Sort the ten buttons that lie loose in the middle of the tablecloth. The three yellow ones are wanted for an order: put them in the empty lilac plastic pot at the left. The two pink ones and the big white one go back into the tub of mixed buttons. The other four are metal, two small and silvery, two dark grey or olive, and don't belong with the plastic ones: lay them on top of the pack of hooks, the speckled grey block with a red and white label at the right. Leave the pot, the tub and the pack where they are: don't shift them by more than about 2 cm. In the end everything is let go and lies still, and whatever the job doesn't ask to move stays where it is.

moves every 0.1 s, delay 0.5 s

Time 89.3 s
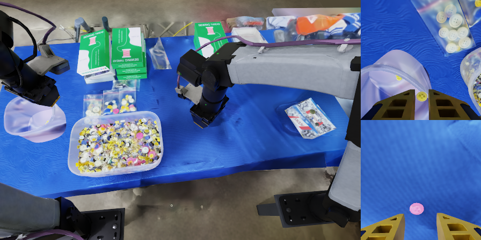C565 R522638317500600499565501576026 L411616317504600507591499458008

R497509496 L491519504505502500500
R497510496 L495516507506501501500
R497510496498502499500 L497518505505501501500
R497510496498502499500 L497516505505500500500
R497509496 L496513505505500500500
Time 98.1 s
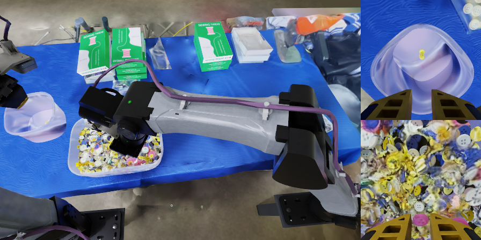C565 R466631293474596506539505592013 L400610314505599509590499456014

R499495501500500501490
R499496500500500501495
R499496500
R499496500
R499496500
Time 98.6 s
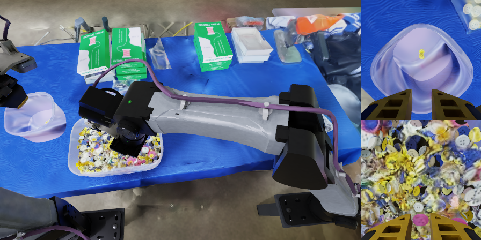C565 R466631293474596506539504592013 L400610314505599509590499457014

R499496500
R499496500500500501514
R499497500500500501506
R499497499
R499497499
R499497500
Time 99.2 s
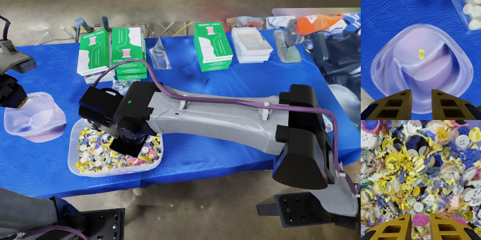C565 R466631293474596506539504592013 L400610314505599509590499457014

R499497500
R499497500
R500498500
hold
hold
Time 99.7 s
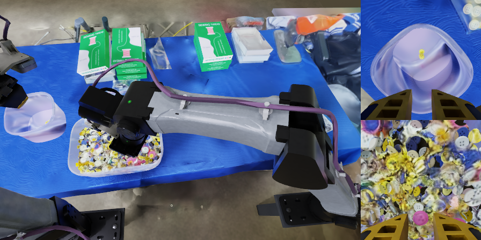C565 R466631293474596506539504592019 L400610314505599509590499457014

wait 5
R500492499
R500485499
R500477500
R502471500500500501500
R506471499501500502500
R509473497501500503500
R508477497
R507484497500500501500
R506498498
R506506498499500497500
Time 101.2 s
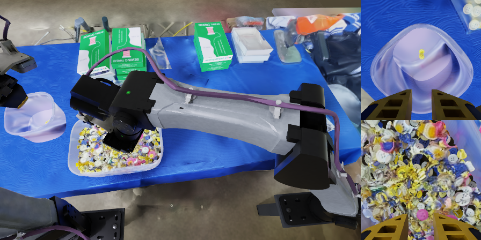C565 R464622294468595508538505592019 L400610314505599509590499457014

R506508498499500496500
R506508498499500496500
R506508499499500496500
R506508499499500496500
R506508499499500497500
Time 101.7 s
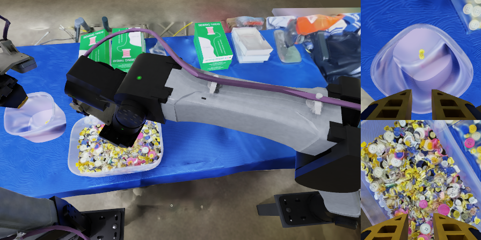C565 R464612294463592510538505592019 L400610314505599509590499457014

R504507498
R503507499
R501503499
R501502500
R501502500
R501502500
hold
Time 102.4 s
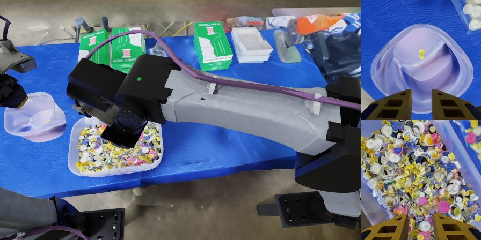C565 R466613294465593509538505592019 L400610314505599509590499457014

hold
hold
hold
hold
hold
hold
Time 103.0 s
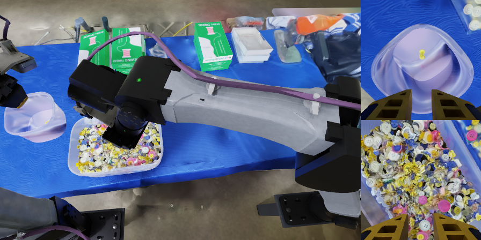C565 R466614293465593509538505592019 L399610314505599509590499457014

hold
hold
hold
hold
hold
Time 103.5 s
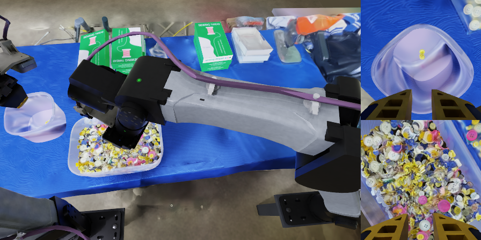C565 R466614293466593509538505592019 L399610314505599509590499457014

hold
hold
hold
hold
hold
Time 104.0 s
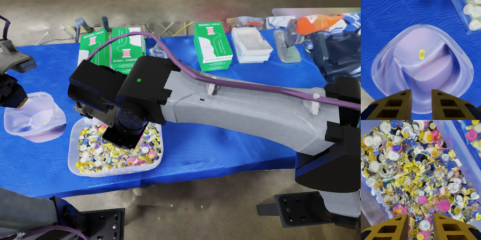C565 R466614293466593509538505592019 L399610314505599509590499457014

done
